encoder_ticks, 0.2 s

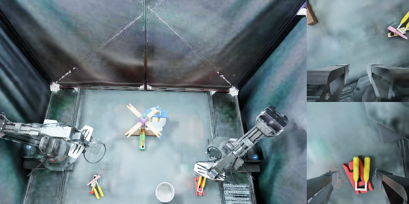R joints 42 -25 58 -3 54 152, -122 -326 68, -1 3 -100, -31 -95 -2, 57. L joints -3 -35 40 1 76 19, -1 272 192, 0 -14 -99, -92 39 -5, 29. Camera -253 -18 1228, 43 -3 -90, 1 -100 3
2520,1767,2709,2018,2658,3776,57,2017,1649,2499,2065,2918,2263,29

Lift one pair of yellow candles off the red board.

2525,1801,2726,2027,2628,3782,58,2017,1649,2499,2065,2918,2263,29
